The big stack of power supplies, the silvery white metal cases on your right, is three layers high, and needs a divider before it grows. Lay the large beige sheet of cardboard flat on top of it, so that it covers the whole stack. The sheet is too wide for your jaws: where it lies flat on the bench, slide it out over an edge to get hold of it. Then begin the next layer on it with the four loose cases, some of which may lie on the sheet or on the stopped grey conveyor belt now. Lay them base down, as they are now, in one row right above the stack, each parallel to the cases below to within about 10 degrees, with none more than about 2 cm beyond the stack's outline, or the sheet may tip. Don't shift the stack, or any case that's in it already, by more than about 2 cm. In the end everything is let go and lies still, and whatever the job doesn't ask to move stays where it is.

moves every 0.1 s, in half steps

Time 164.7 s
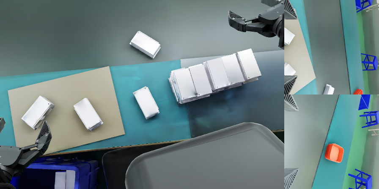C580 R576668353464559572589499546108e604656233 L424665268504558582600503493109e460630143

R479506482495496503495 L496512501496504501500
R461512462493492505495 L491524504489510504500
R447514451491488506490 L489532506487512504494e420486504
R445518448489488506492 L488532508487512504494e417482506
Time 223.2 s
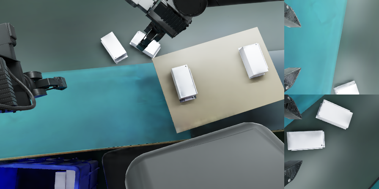C580 R506700340478596517559500580086e577584304 L434665284495598517596501527085e390586209

R491534502498494498500 L463492501
R494530501498494498500 L465492499
R496526501498494498500 L469492500
R498518500 L481494502
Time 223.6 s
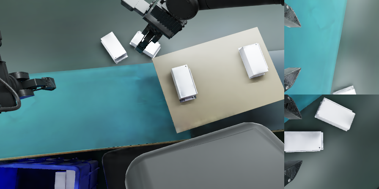C580 R505706340478596515556500583086e573587304 L428664284495598517596501528085e390586206

R500516500 L485496501
R500514500 L485496501
R500514500500498500500 L485496501
R500510500 L489496502
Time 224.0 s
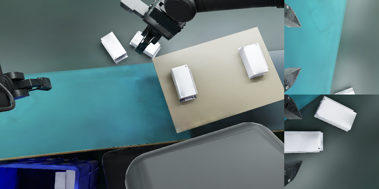C580 R504708340478596515555500583086e572589304 L426664283495598517596500528085e390587204

R500510500e504518499 L489496502
R498510502e502520498 L487496502
R498510502 L487496502
R500508502 L490496500
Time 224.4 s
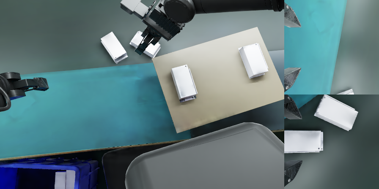C580 R504710340478597515555500583086e572591303 L424664283495598517596500528085e390587204

L494496501
L498496502
L499498504
L498498502
R498518500
R498536500
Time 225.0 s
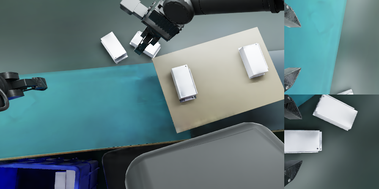C580 R503712341478596515555500583086e571593303 L423663283495598517596500528085e390587203

R503546496498500498494
R505546497498500498494
R502526498500500500460
R505512497500500500460
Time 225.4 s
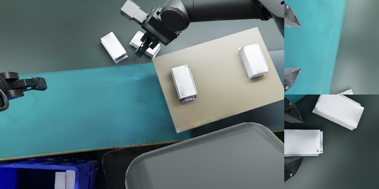C580 R503719340478596515555500583063e569598303 L423663283495598517596500528085e390587203

R504502501500500500466e511512498
R506504499500500498484e511514498
R504504499500502500487
R504504499500500500487
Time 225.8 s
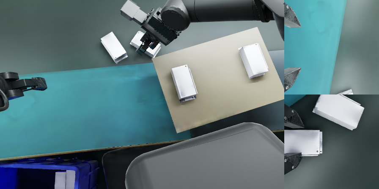C580 R503719340478596515555500584052e571599303 L423663283495598517596500528085e390587203

R504470501500500500487
R502436500
R492398511
R485382513
